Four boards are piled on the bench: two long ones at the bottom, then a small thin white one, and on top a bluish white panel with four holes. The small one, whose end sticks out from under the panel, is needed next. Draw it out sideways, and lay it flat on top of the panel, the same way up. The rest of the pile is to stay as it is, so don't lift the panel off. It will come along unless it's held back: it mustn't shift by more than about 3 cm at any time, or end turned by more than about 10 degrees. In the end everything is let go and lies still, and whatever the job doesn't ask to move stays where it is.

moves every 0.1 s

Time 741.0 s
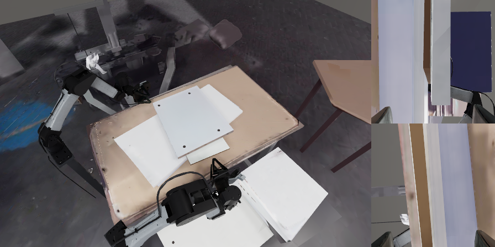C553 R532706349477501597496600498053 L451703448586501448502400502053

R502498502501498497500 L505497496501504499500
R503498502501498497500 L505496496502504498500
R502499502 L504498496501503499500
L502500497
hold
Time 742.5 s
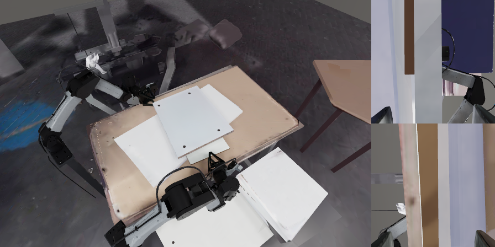C553 R529705357468501595501600499053 L459700438578500437500400500053

R498499514499502503500 L507501487499504501500
R498499515499501503500 L508501486498504502500
R499498512 L506499488500503500500
R500498510 L505498490502503499500
R501499509499502503500 L504499492501502499500
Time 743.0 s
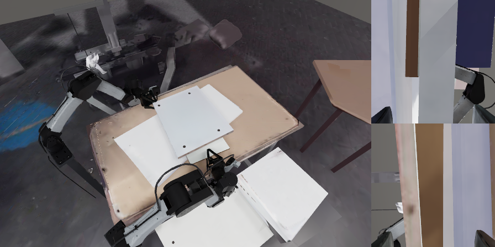C553 R527704361467501594500600499053 L462701433575501433503400503053

R501499509499502502500 L504497492502502498500
R500499510 L505497492502503498500
R500499509 L505499491501503499500
R500498509500502501500 L504499492
R501497508 L503501493500502500500
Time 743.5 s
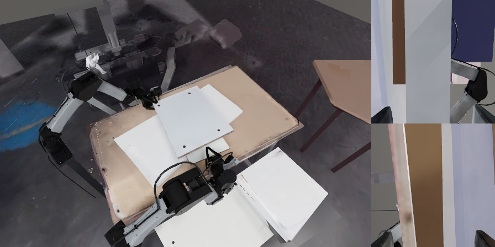C553 R526704363466501594499600498053 L464700431572500431502400501053

R502498506 L502501495
R502499505 L501501498
R502499504
R502499503
R502499503
R502499503
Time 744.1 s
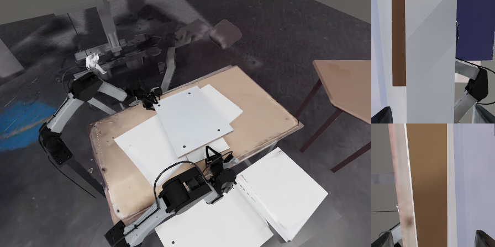C553 R526704364466501594499600498053 L464701429572500430502400501053

R502499503
R501499502
hold
hold
hold
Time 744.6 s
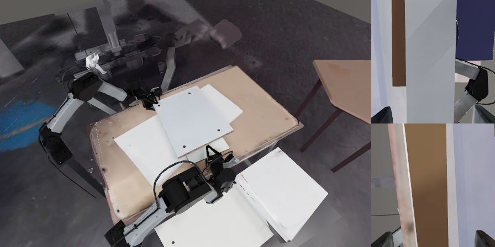C553 R527704365468501595497600498053 L464701429572500430502400501053

hold
R500500499500499499460 L500500500500500500460
R500500499500499499460 L500500500500500500460
R500500500500499499468 L500500500500500500468
R500500500500499499486 L500500500500500500482
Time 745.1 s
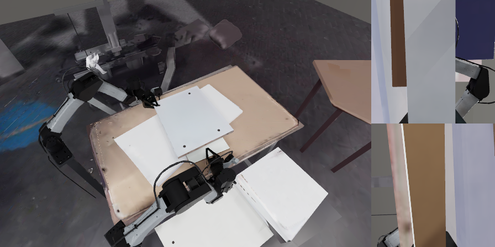C553 R527704365468501595499600498010 L464701429572500430501400500019

R500499499500499500491 L500499500499500501482
R500499499500499502492 L500500500499500501482
R500499500500500502492
hold
hold
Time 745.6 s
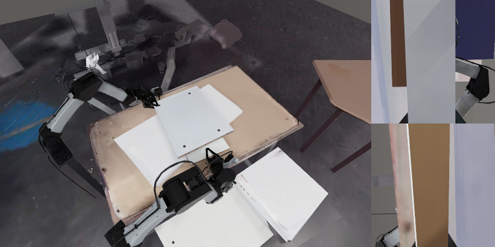C553 R527704365468501595500600499009 L464701429572500430500400500019

hold
hold
hold
hold
hold
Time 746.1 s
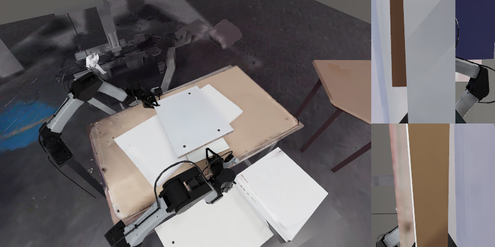C553 R527704365468501595500600499009 L464701429572500430500400500019

R502499495 L500499503499499500490
R504499491 L500498506499497500490
R507499485 L501498509499496501490
R508499480 L501497512500494501490
R512499471 L500496512500495500490
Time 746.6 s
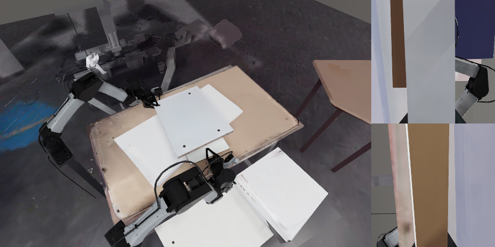C553 R527704365468500595500600499009 L464701429571500430500400500019

R516499462499500502492 L500496510500495500490
R521499452499504502492 L500496509499495501490
R525499446499508501492 L499496512500494500490
R528499442499512502492 L498496517500492500490
R530498439499515502492 L498496521500491501490
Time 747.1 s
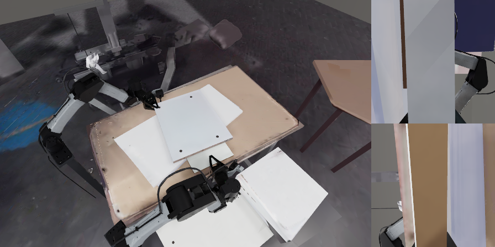C553 R530704354468500595500600500009 L465701426568500426500400500019

R527498449499515502492 L499496521499490501490
R530498447499517502492 L499495520500491500490
R534498443499520502492 L499496520499491501490
R532498450499519502492 L500496517500491500490
R533497448500520501492 L502496512500493500490
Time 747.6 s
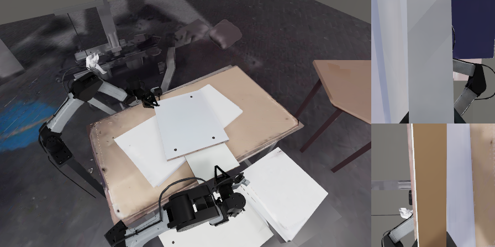C553 R535704342475501597500600499009 L464701430572500430501400500019

R535497445500521501492 L503495505500496500490
R532497450500520502492 L503496501
R535497447500522502492 L502495499
R535497445500523502492 L501495498
R533497452500521502492 L500496497
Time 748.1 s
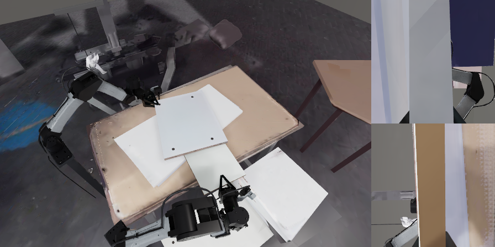C553 R541704330485500599500600499009 L465701432575500433501400500019

R535496447500523502492 L500496497
R536496444500524501492 L500496497
R532496450500522501492 L499497496
R534496446500523500492 L499497496
R535495444500524500492 L499497496
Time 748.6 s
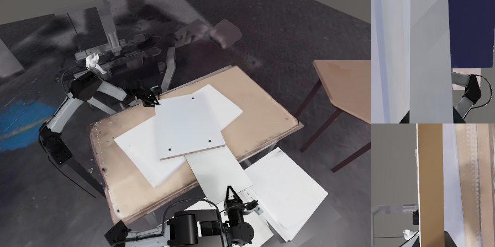C553 R546705320494501600498600499009 L465700432575500434502400501019

R532495451500522499492 L499497497
R535495446500524499492 L499497497
R537495442500524499492 L499498497
R534494449500523499492 L499498498
R537494445500524499492 L499498498
